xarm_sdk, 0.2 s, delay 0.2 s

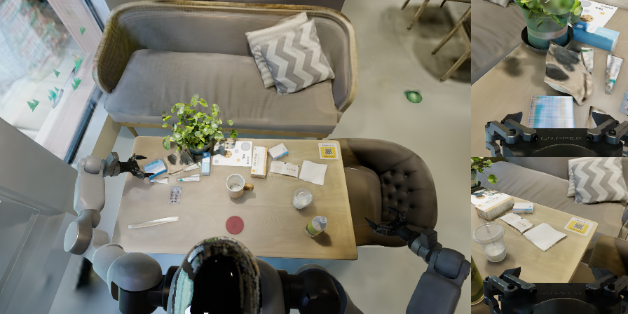R 300 -584 216, 72 38 -58, 48 -88 2, 102. L 552 442 70, 37 -60 -70, -85 -53 0, 102. Camera 12 -33 1296, 44 3 -90, 3 -100 -2
right.set_servo_cartesian([300.1, -584.4, 215.7, 177.6, -54.7, 30.9])
right.set_gripper_position(850)
left.set_servo_cartesian([552.3, 441.7, 69.9, -179.8, -45.2, -58.4])
left.set_gripper_position(850)

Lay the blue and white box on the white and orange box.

left.set_servo_cartesian([558.5, 443.5, 65.0, -179.8, -45.2, -59.4])
